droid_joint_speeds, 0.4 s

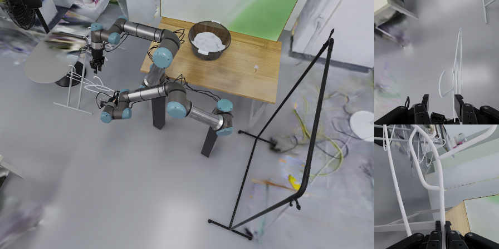R joints -150 -36 60 -104 -157 204, -301 441 129, 83 41 -39, 44 -4 90, 8. L joints 189 -107 114 -92 -63 -180, -302 590 279, -43 -14 -89, 89 10 -45, 44. Camera -1050 -474 1805, 43 18 -89, 52 -85 8

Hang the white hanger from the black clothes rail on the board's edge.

[0.00, 0.00, 0.00, 0.00, 0.00, 0.00, 1.00, 0.06, 0.04, -0.02, -0.01, -0.07, 0.04, 0.50]
